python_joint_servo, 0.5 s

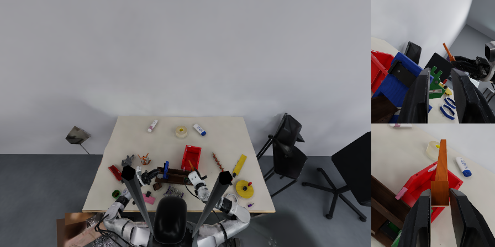R joints -61 -75 41 -43 82 33 -44, 327 -80 205, 91 31 -27, 40 -83 39, 16. L joints -35 71 -42 10 -108 -4 -59, 316 135 193, 47 -83 30, -80 -26 54, 22. Camera -49 -47 1061, 65 3 -76, 6 -100 1
right.servo_j([-1.067, -1.308, 0.717, -0.751, 1.436, 0.578, -0.772])
right.gripper.move(0.016)
left.servo_j([-0.619, 1.244, -0.727, 0.168, -1.888, -0.070, -1.033])
left.gripper.move(0.022)

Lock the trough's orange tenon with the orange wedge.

right.servo_j([-1.146, -1.098, 0.838, -0.606, 0.935, 0.536, -0.395])
right.gripper.move(0.000)
left.servo_j([-0.571, 1.049, -0.550, 0.061, -1.896, -0.013, -0.830])
left.gripper.move(0.021)
